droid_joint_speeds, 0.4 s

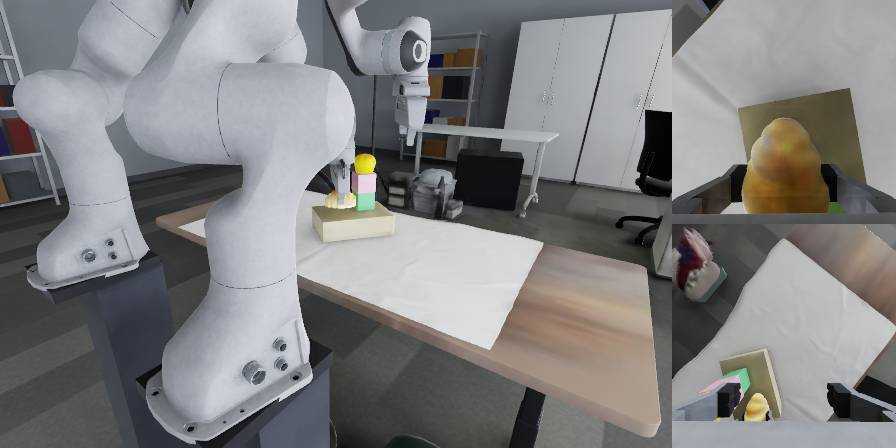R joints 30 25 -21 -101 11 124 99, 640 -127 315, 0 0 -100, -77 -64 0, 76. L joints -43 41 24 -110 -28 145 -89, 585 59 125, 0 0 -100, 72 70 0, 55. Camera -266 -598 455, 73 58 -36, 62 -78 0

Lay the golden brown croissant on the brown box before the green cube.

[0.00, 0.00, 0.00, 0.00, 0.00, 0.00, 0.00, 0.00, 0.01, 0.03, -0.02, 0.01, -0.01, 0.02, 0.01, 0.34]
